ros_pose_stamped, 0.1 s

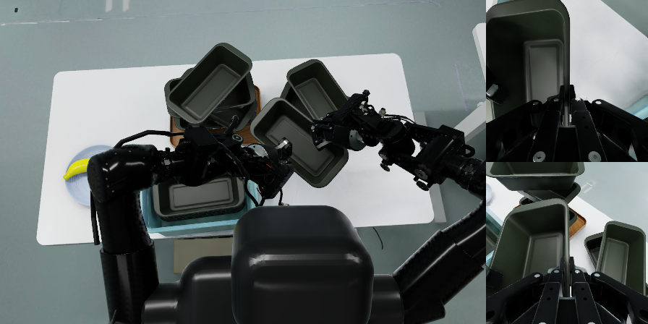R 434 -153 264, 51 48 -71, 70 -72 2, 8. L 346 -77 232, 22 -52 -83, -59 60 -54, 9. Camera 6 41 1227, 33 -1 -94, -5 -100 -1
right_pose: {position: {x: 0.4342, y: -0.1529, z: 0.2637}, orientation: {x: -0.855, y: -0.351, z: -0.356, w: 0.135}}
right_gripper: {position: 0.0083}
left_pose: {position: {x: 0.3465, y: -0.0774, z: 0.2320}, orientation: {x: -0.335, y: 0.895, z: -0.294, w: 0.014}}
left_gripper: {position: 0.0087}

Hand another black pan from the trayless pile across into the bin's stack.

right_pose: {position: {x: 0.4343, y: -0.1527, z: 0.2640}, orientation: {x: -0.855, y: -0.352, z: -0.356, w: 0.135}}
right_gripper: {position: 0.0384}
left_pose: {position: {x: 0.3463, y: -0.0772, z: 0.2317}, orientation: {x: -0.335, y: 0.895, z: -0.294, w: 0.014}}
left_gripper: {position: 0.0000}
